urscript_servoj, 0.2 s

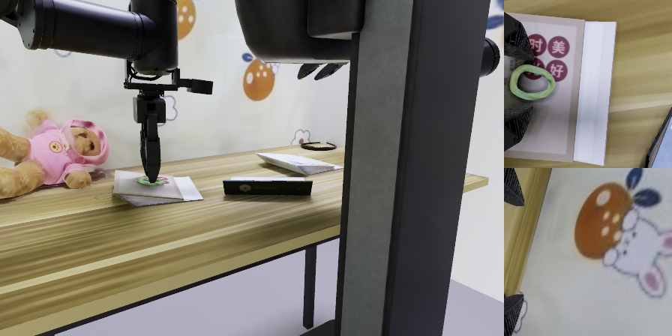R joints 18 -6 -27 -152 18 70 60, 381 -323 226, 78 25 -57, 29 -96 -3, 92. L joints -30 56 -79 -135 -49 70 -81, 260 209 35, 3 4 -100, -98 18 -2, 50. Camera -481 440 240, 81 -53 -24, -55 -83 0
servoj([0.3147, -0.1075, -0.4680, -2.6614, 0.3078, 1.2187, 1.0500]) # right
rq_move(0) # right
servoj([-0.5271, 0.9786, -1.3817, -2.3500, -0.8583, 1.2130, -1.4106]) # left
rq_move(116) # left

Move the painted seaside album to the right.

servoj([-0.5705, 0.9947, -1.4022, -2.4035, -0.9082, 1.2391, -1.4954]) # left
rq_move(93) # left
